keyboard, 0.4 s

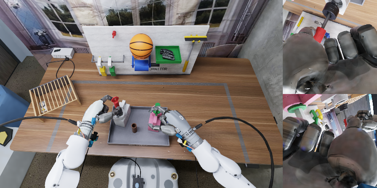R 39 655 272, -84 50 22, -8 29 -95, 47, tips -61 -131 236, -57 -187 238, -27 -138 139, -6 -140 136, 14 -147 129. L -117 642 333, 67 63 39, -52 2 85, 20, tips -58 141 236, -58 171 237, -27 136 142, -7 138 139, 12 145 130. Camera 853, -1 85 52, 100 1 0

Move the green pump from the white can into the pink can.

R> z3 L> f10 e1 x20
